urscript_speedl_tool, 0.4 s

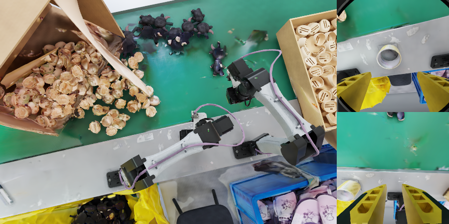R 281 952 217, 1 100 -1, 96 -1 28, 30. L 115 946 42, -1 100 -1, 100 1 4, 94. Camera 1094, 0 99 16, 100 0 0

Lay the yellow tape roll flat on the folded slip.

halt
